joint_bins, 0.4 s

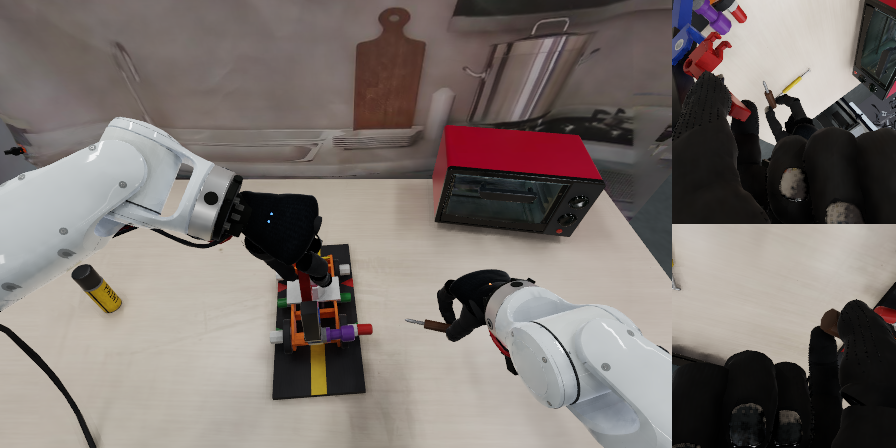R joints -96 -37 72 -131 -54 27 46, 369 -182 163, -11 51 -85, -93 26 28, 10, tips 3 -145 188, 7 -163 182, -4 -127 90, 6 -125 86, 10 -127 69. L joints 32 -42 -32 -107 61 -58 3, 371 35 295, 1 -3 -100, 9 -100 3, 10, tips -15 149 186, -14 161 176, -11 134 94, -1 132 79, 10 126 67. Camera 93 -15 699, 68 1 -73, 0 -100 -2

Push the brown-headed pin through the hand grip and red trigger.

172 108 102 131 131 110 159 0 128 128 128 128 128 128 128 128 128 128 128 128 128 128 128 105 132 157 129 129 139 139 0 128 128 128 128 128 128 128 128 128 128 128 128 128 128 128
